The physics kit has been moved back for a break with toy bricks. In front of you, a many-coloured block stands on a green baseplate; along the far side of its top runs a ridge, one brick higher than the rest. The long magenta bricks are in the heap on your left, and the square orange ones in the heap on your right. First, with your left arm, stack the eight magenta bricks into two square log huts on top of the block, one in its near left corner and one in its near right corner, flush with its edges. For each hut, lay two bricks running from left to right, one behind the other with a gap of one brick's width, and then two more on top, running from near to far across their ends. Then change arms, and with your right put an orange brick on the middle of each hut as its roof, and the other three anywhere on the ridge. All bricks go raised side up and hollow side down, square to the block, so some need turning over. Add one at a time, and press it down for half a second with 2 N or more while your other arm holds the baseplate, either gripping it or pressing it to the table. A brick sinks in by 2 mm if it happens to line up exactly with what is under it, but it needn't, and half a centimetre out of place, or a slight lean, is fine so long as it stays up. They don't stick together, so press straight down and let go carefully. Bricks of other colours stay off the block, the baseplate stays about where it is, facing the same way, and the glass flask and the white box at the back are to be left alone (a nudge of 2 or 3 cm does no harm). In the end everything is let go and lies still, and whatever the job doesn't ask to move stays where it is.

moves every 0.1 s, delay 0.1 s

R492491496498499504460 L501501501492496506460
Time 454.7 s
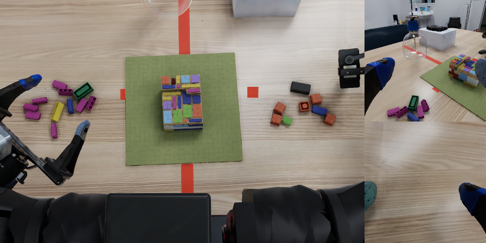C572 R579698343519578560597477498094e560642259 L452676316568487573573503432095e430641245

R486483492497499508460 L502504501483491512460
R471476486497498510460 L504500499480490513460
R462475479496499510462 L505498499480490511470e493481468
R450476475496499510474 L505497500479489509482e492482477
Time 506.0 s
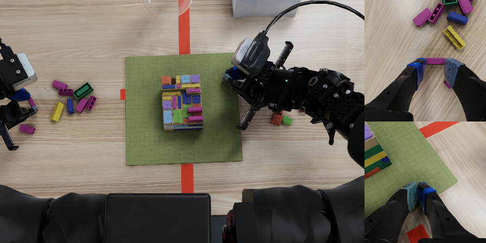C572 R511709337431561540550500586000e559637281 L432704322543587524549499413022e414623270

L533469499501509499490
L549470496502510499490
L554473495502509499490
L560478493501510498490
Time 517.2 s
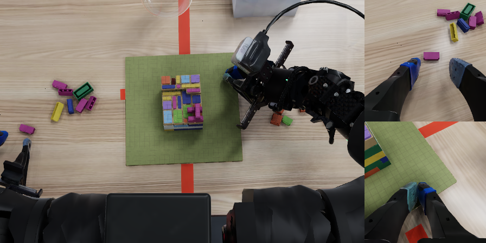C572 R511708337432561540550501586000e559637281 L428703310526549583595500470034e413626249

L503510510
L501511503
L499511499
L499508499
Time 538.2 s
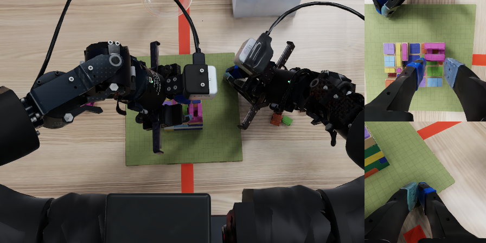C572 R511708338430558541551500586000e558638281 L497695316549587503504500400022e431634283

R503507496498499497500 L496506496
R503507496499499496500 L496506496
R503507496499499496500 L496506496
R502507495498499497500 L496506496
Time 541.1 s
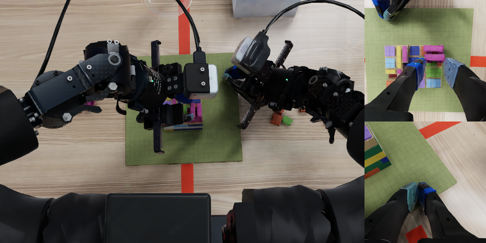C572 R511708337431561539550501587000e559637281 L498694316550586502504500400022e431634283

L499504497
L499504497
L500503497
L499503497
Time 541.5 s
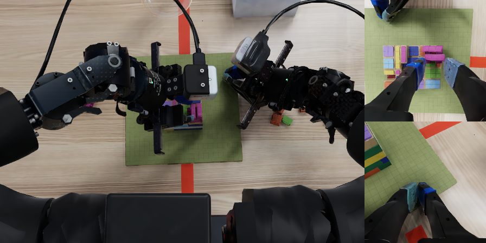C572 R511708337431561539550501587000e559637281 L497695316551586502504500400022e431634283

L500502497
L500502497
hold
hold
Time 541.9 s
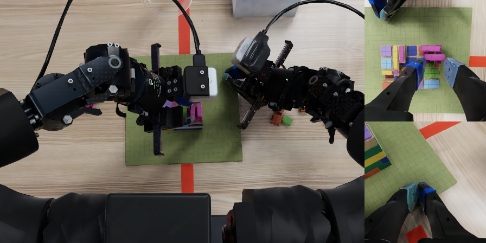C572 R511708337431561539550501587000e559637281 L497695315550586502504500400022e431634282

hold
hold
L499499503
L497498505501501500490
L498499505
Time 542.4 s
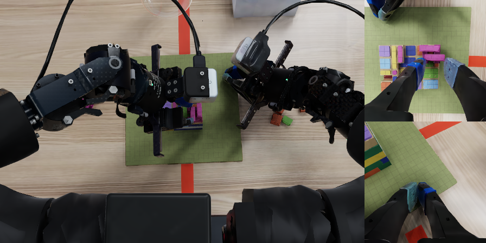C572 R511708337431561539550501587000e559637281 L497695315550586501503499400022e431634282

L499499504
L499499503
L499499502
L499499502
L499499502
L500499502
hold
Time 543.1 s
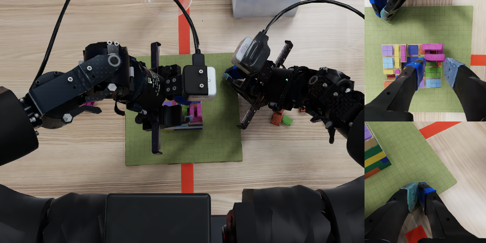C572 R511708337431561539550501587000e559637281 L497695316550586501503500400022e431634283

hold
hold
hold
L501500498499499499490
L502500497
L502500497
L501500498
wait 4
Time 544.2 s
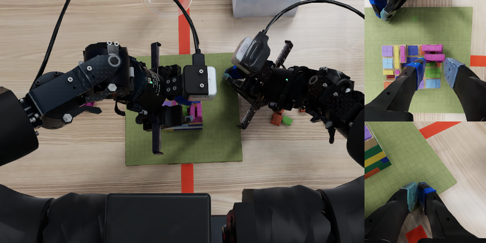C572 R511708337431561539550501587000e559637281 L497695316551586501503500400022e431634283

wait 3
R500501500 L500502500
R501502499 L500503500
R502505497 L498504500
R503508495 L497504500
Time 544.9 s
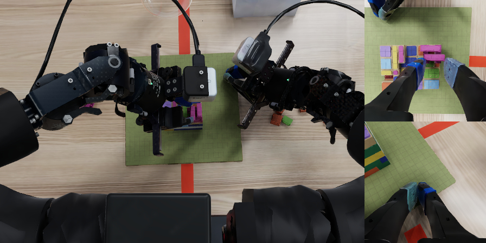C572 R511708338431560540550501586000e558637281 L497695315551586501504499400022e431634283

R503508495 L494506498500500503490
R502507495 L493508497499500504490
R502507495499500496500 L493507497499500504490
R502507495499500496500 L494507497499501503490
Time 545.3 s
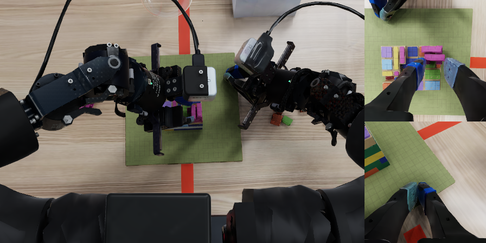C572 R511708338430558541551500586000e558638281 L498695316552586502504500400022e431634282

R502507494498499498500 L494507497499501503490
R502507493497499498500 L494506498500500503490
R503507494498499497500 L493507498500500504490
R502507494498499497500 L494506497500501504490
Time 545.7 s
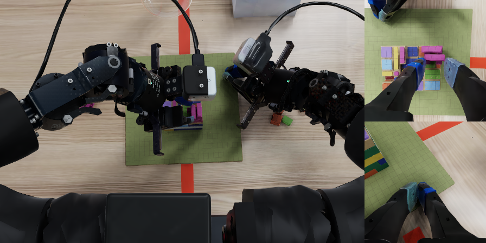C572 R511708338430558542551500586000e558638281 L498695316552585502504499400022e431634282

R502506494498499497500 L494506497499501503490
R502507494498499497500 L494506498499501503490
R502506494498499498500 L494506498500500503490
R502506494 L494506498500500503490
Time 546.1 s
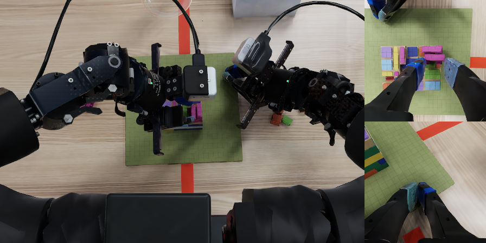C572 R511708338430558542551500586000e558638281 L498695316552586501503499400022e431634283

R503506494 L494506498500500503490
R502506494 L494506497
R502506495 L494506497
R502506494 L494506497
R503506494498499498500 L494506498
R502506494498499498500 L498502499500500501490
R502506494498499498500 L502498501500500499490
R502506494498499498500 L502498501
R502506494498499498500 L501499501
R501502497498499498500 L501499501500500499517
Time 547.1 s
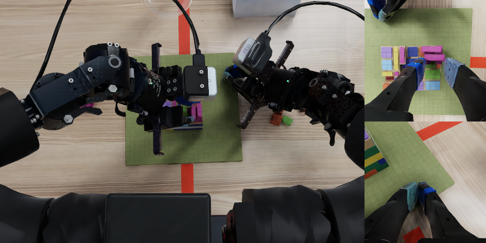C572 R511708338430558542551500586000e558638281 L498695316552586501503500400022e431634283

R499498499498499498500 L501499501500500499517
R499498499 L502496501500500499512
R499498499 L503492501
R499498500 L503485501
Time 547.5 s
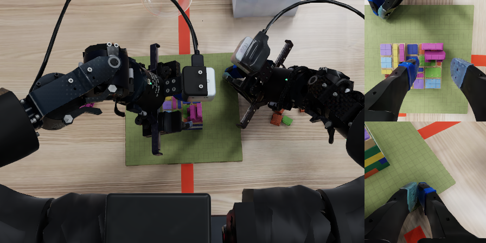C572 R511709338431561540550500586000e558637281 L497696315550586501504499400038e431634283

L503480502
L496480506
R499498500 L490483509
L482490511501488501484
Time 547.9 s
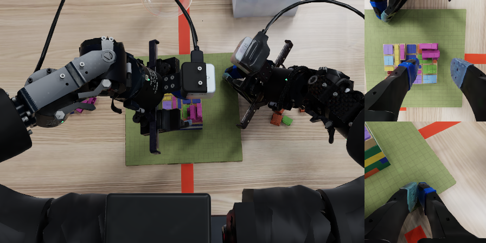C572 R511708338431561540550500587000e559637281 L496691315551586500503499400038e429632282

R499498501 L482493512501477503484
L481497508500473504490
L483498507499473504500
L482498508499473503500
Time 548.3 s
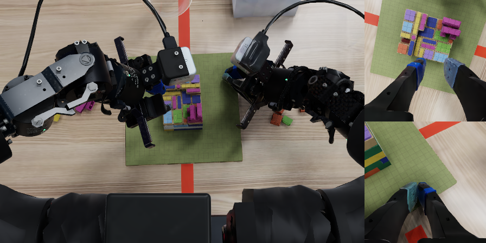C572 R511708338431561539550500587000e559637281 L487690319542590515534500406022e424631278

L482498509499473503500
L481500508498473503500
L482500508497473503500
L481501509497473503500
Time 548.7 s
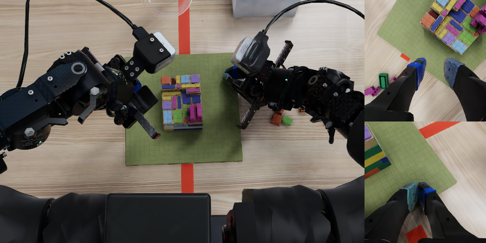C572 R511708338431561539550500587000e559637281 L478691321527593525567500426022e423632275

L482501510497473502500
L483501509496473501500
L483502509496472501500e508509496
L482502510496472501500e509510496
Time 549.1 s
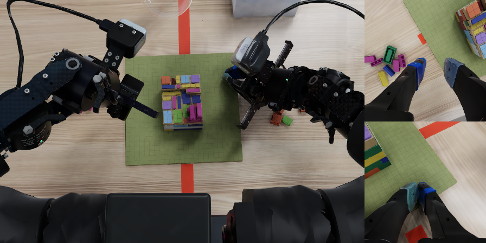C572 R511708337431561539550500587000e559637281 L469693324512595527590500457022e424634273

L483503509496472500500
L481503511496472500500
L481503510495473500500
L481503510495472499500
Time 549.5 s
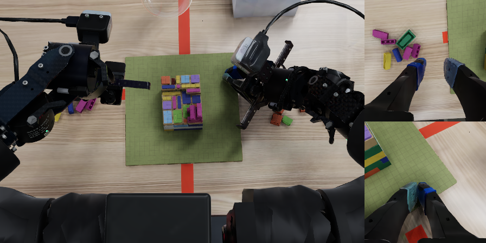C572 R511708337431561539550500587000e559637281 L461695326501598522600500495022e428637273

L481502512496472499500e513509500
L481502511496472498500e521515496
L482504509496471497500
L481505508495471497500
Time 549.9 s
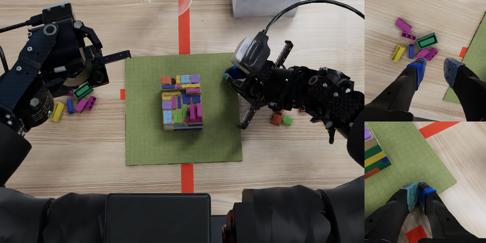C572 R511708337431561539550500587000e559637281 L453696329495599514594501533022e434641273

L482505509496471496500
L482505509496471496500
L482505508496471495500
L482504509497471494500
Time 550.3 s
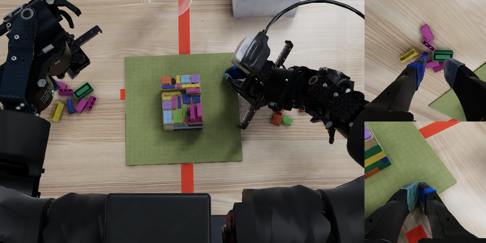C572 R511708337431561539550500587000e559637281 L444699331494600505575501567022e445644275

L482504510498471494500
L490507507499482496500
L499509505500494498500
L502506502
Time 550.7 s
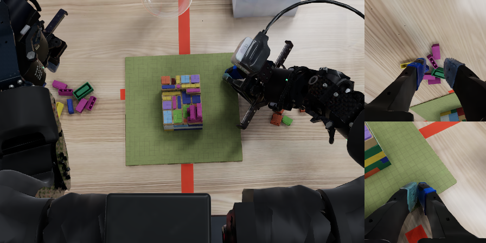C572 R511708337431561539550500587000e559637281 L438701332499600500551501586022e452643281

L501501504e507499503
L500498505e507499502
L501498505
L500498504
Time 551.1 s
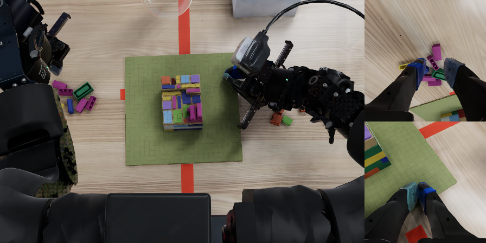C572 R511708337431561539550500587000e559637281 L439703332500600499551501586022e454643282

L499498504
L499498503
L499499502
hold
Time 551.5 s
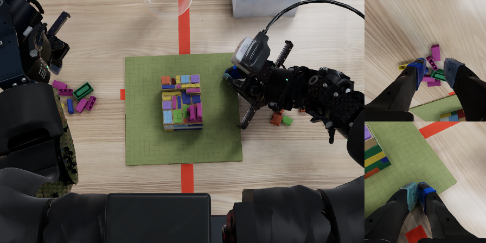C572 R511708338431561539550500587000e559637281 L438703332500600500551501586022e454643282

hold
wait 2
L502490500502511502508
L503480499504522505508
L508477497506527507505
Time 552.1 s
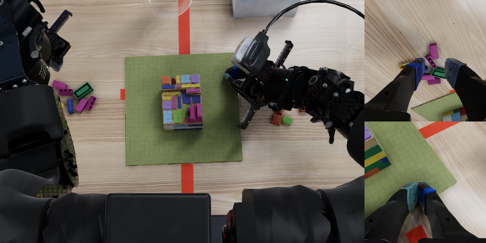C572 R511708338431561539550500587000e559637281 L439700333499600502559499580027e454644280

L512478495506528506500
L516482493506528505500
L518484492507527505500
L521488489507527504500
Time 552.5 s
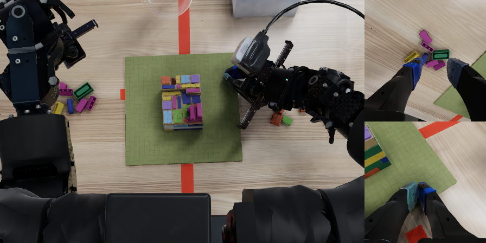C572 R511708338431561539550500587000e559637281 L445692332493599513586499551029e454647272

L524490489506528503500
L524492489507528502500
L523494490507528502500e481501479
L523496489507528501500e477499481
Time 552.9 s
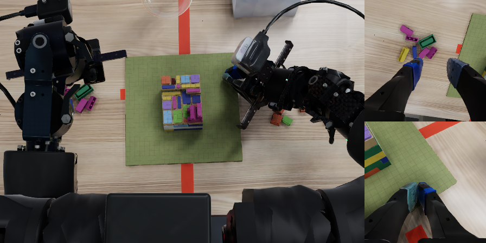C572 R511708338431561539550500587000e559637281 L455688329497597525599499515029e453649263

L523496489508528501500
L525498488507528499500
L526499488507528499500
L525500488507527498500
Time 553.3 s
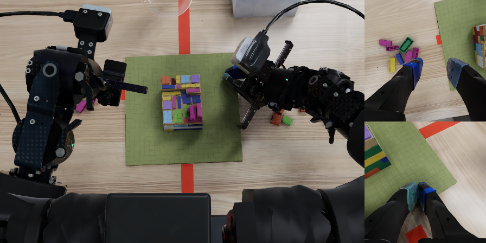C572 R511708338431561539550500587000e559637281 L465686326509593535597500475029e446649256

L526500487506528497500e480494492
L524501488506528497500e478493496
L523501488506528497500
L524502486505527496500
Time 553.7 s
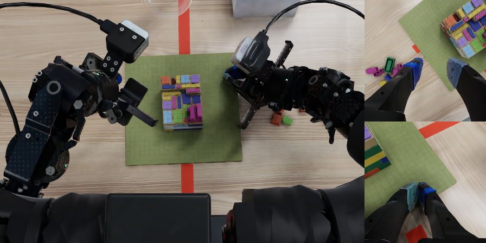C572 R511708338431561539550500587000e559637281 L475685323528588538580501440029e440647254

L525502486504527495500
L525503487503527495500
L523504488503527495500
L523504488502527494500e484491522
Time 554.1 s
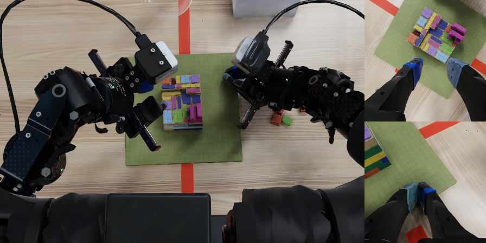C572 R511708338431561539550500587000e559637281 L487685318548583529551501414029e436645256

L522504488502527494500e484489526
L510509493501516498500
L501513496499505500500
L497511498
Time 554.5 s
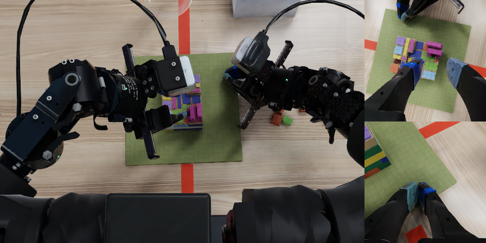C572 R511708338431561539550500587000e559637281 L494686316561578517525501403029e432643262

L499506498e495496504
L500503498e494496504
L497503498
L497502498
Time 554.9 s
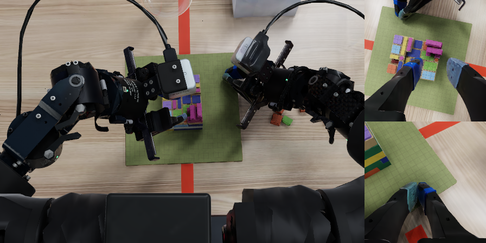C572 R511708338431561539550500587000e559637281 L494688315561578516524501403029e431642263

L498502498
L498502499
L499501499
hold
hold
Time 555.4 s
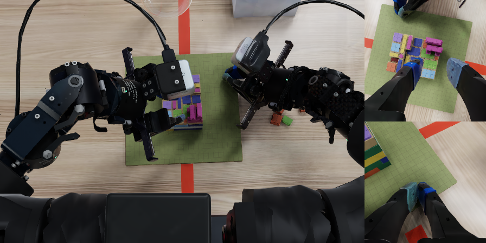C572 R511708338431561539550500587000e559637281 L494688315561578515524501403029e431642264

hold
R501501500 L509507502
R501502499 L519514503499499501500
R501505497 L517514502
R503508495 L508510501e498496512
R502508495 L500509502e491492513
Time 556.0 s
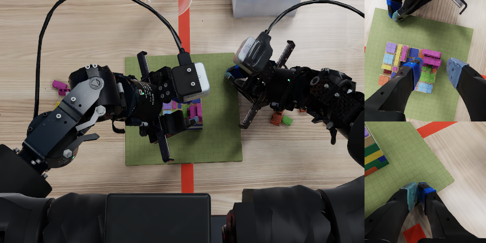C572 R512708338431559541551500586000e558637281 L499693316560578515525499403029e435644265

R501507495 L498508501
R501507494498499497500 L500505500
R501507494498499497500 L500503500
R501507494498499497500 L501501501501500500486e496496506
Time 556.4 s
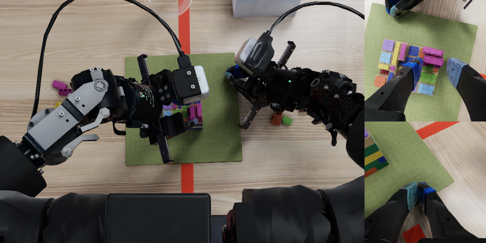C572 R512708338430558541551500586000e558638281 L498695316560579515525499403029e433642268

R502507494498499497500 L501500501501500500486e496496506
R501507494498499497500 L500500501500500500491
R502507494498499497500 L500500500500500500492
R502506494498499498500 L500500500500500500492
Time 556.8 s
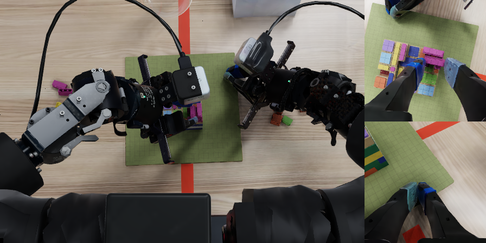C572 R511708338430558541551500586000e558638281 L499696316560579515525500403023e432641270

R502506494498499498500 L500499501500500499493
R502507495498499497500 L500499501
R502507495498499497500
R502506495
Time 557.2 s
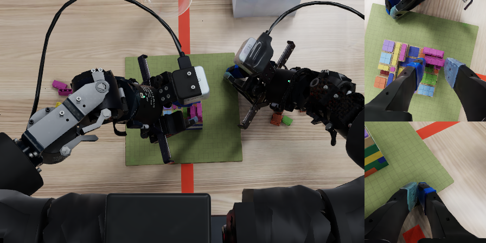C572 R511708338430558541551500586000e558638281 L499696316560579515525500403023e432641270

R502506495498499497500
R502506495
R502506495
R502506495
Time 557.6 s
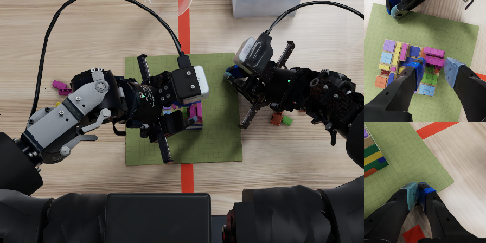C572 R511708338430559541551500586000e558638281 L499696316560579515525500403023e432641270

R502507495
R502506495
R502506495
R502506495
R502506495
R502506495
R502506495 L500495500
R502506495 L500490499
R502506495 L500485500501501507490
R502506495 L500482501501501513490
R501502497 L502486502501501515490e506496518
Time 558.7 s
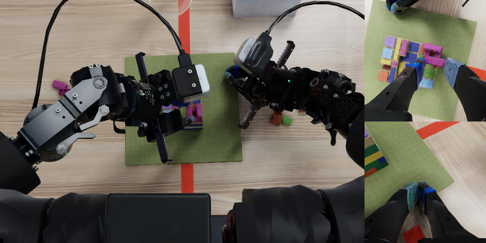C572 R511708338430559541551500586000e558637281 L497693316553583514525501403023e431640271

R499498499 L504493500501502514490e509497519
R498498499 L502502498500502509490
R498498499 L503506498
L501505499
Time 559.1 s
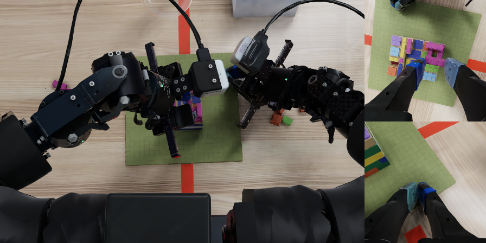C572 R511709338432562540550500587000e559637281 L497691316541590514523505403023e433639276

L501503498
L503500498
L502500498
L502500498
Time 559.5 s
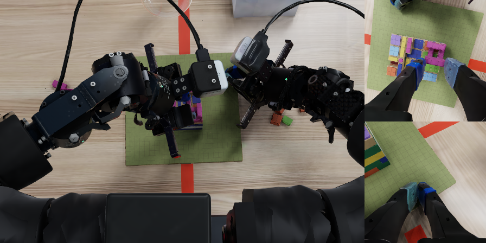C572 R511709338432562539550500587000e559637281 L497691316540590514524505403023e434640276

L502501498
L502501498
hold
hold
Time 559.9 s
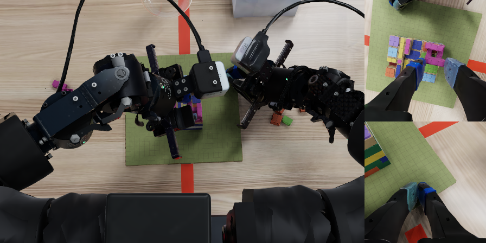C572 R511709338432562539550500587000e559637281 L497692316541590514523504403023e434640276

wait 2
L501502499
L501504497499501500490
L501507498
L501510499
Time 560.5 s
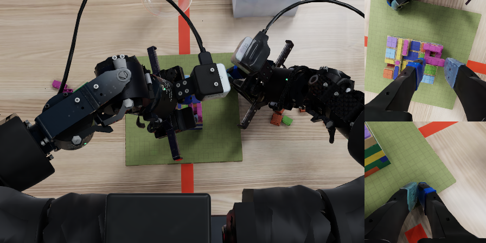C572 R511709338432562539550500587000e559637281 L498693315541590513523504403023e434640275

L501509500
L500507499
L500503500
hold
